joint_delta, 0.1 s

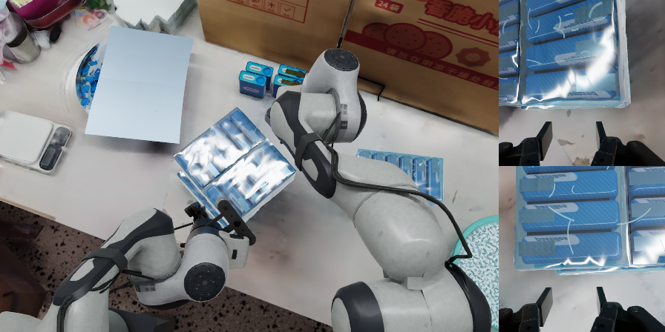R joints -1 26 20 -99 3 115 -125, 573 -89 176, -21 16 -96, 62 78 -1, 53. L joints -9 -24 -36 -163 23 153 -22, 346 81 175, 42 16 -89, -57 -72 -40, 53. Camera 199 -55 1237, 27 6 -96, 21 -98 0

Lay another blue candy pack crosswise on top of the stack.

R460423497479528449483499 L396424583522416423603501
